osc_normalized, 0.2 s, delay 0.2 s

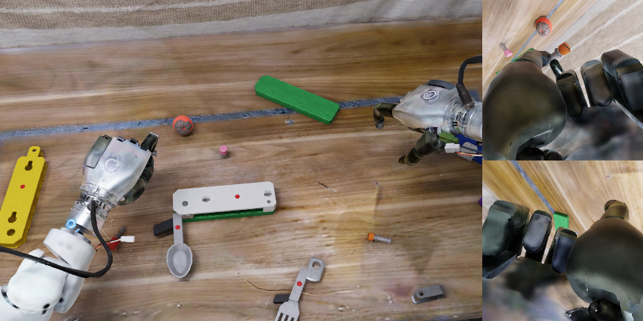R 539 -310 141, 20 6 -98, -94 -28 -20, 62, tips -17 -124 248, -16 -198 249, 5 -144 145, 30 -140 147, 46 -147 132. L 603 115 106, 69 -25 -68, 67 -16 73, 3, tips -40 157 227, -40 170 226, -22 150 141, 1 149 140, 15 160 128. Camera 29 42 881, 57 -9 -82, -15 -99 0

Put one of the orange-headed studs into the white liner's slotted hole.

[0.000, 0.000, 0.000, 0.000, 0.000, 0.000, -0.37, 0.000, 0.000, 0.000, 0.000, 0.000, 0.000, 0.000, 0.000, 0.000, 0.000, 0.000, 0.000, 0.000, 0.000, 0.000, -0.046, -0.036, 0.032, 0.145, -0.130, -0.121, 1.00, 0.000, 0.000, 0.000, 0.000, 0.000, 0.000, 0.000, 0.000, 0.000, 0.000, 0.000, 0.000, 0.000, 0.000, 0.000]
